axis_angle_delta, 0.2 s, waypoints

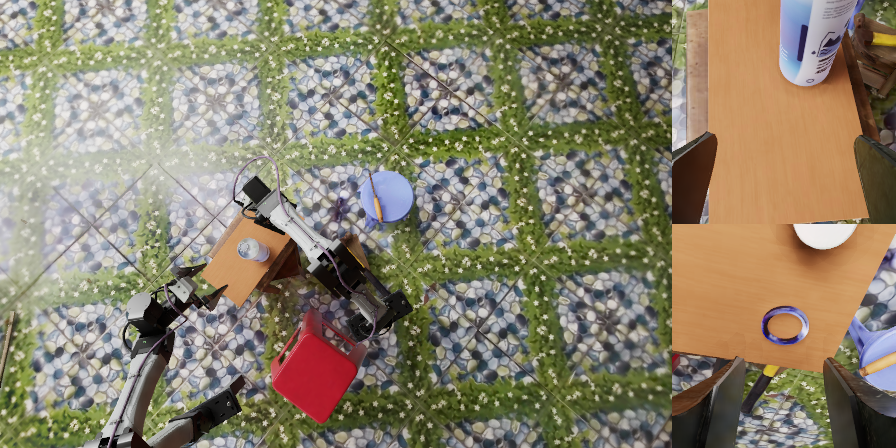R 412 -193 422, 13 11 -99, 63 -78 0, 50. L 350 67 505, 31 -90 -32, -94 -33 1, 87. Camera 165 -240 1483, 15 -8 -99, -49 -87 0

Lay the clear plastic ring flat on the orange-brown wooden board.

right position: -2.4 -3.9 8.0; rotation: 0.64 -0.77 0.01 17.2; gripper: 5.0
left position: 0.0 0.0 0.0; rotation: -0.61 -0.03 -0.79 0.1
